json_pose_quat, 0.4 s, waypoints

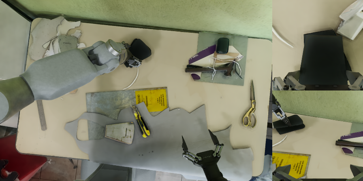R 302 -323 197, 78 26 -57, 30 -95 -2, 102. L 621 -67 43, 29 -32 -90, 74 68 0, 84. Camera 406 -91 914, 5 1 -100, 9 -100 0
{"right": {"position": [0.302, -0.323, 0.197], "rotation": [0.080, -0.875, -0.131, -0.459], "gripper": 0.102}, "left": {"position": [0.621, -0.067, 0.043], "rotation": [0.199, 0.393, 0.893, -0.089], "gripper": 0.084}}

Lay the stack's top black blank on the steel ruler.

{"left": {"position": [0.551, 0.059, 0.083], "rotation": [0.209, 0.263, 0.940, -0.060], "gripper": 0.070}}
